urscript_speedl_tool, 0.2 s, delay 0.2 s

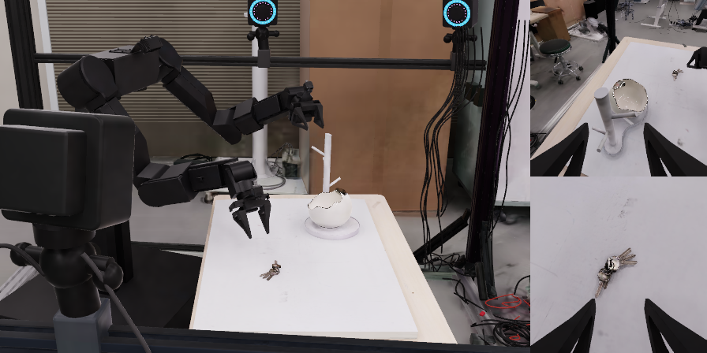R -18 705 1503, 30 80 -53, -92 9 -39, 47. L 157 531 1933, 33 39 -86, -94 2 -35, 52. Camera 819, 0 34 94, 100 0 0

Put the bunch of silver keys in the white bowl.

speedl(in_tool([-0.002, -0.034, 0.071, -0.23, -0.24, 0.22]), a=5) # right
rq_move(138) # right
speedl(in_tool([0.006, -0.009, 0.011, -0.05, 0.03, 0.04]), a=5) # left
rq_move(126) # left
